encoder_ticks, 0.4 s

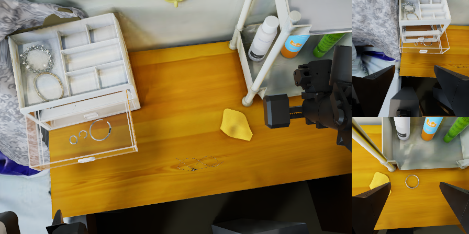R joints -16 80 60 -45 -4 -11, 314 -309 129, 42 -5 -91, -8 -100 2, 86. L joints -27 43 64 -75 -17 -22, 173 198 252, 64 0 -77, 1 -100 1, 69. Camera 146 -14 754, 29 -5 -96, -19 -98 0
1869,2959,2729,1534,2007,1923,86,1740,2537,2781,1191,1856,1794,69

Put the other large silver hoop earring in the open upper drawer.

1809,3109,2668,1666,1972,1819,86,1740,2537,2781,1191,1856,1794,70
